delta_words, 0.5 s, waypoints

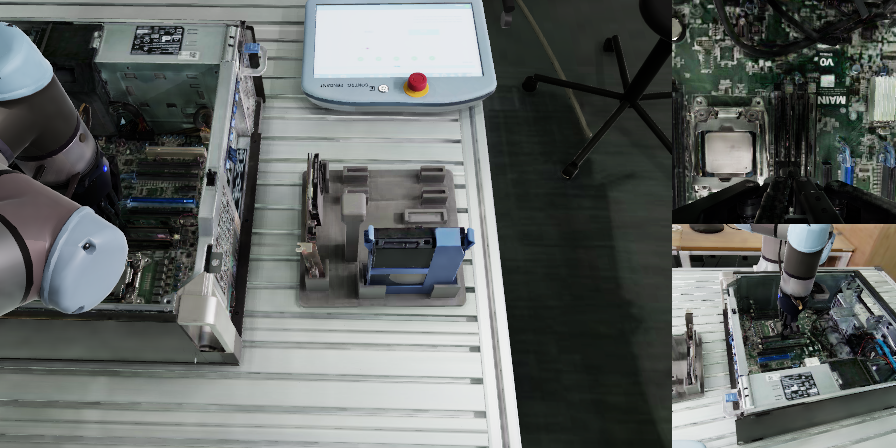R -291 675 340, 0 100 0, 2 0 100, 2. Camera 734, -1 89 46, 100 1 0

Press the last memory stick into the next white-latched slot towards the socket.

R down 4 tipaway 0 close 2
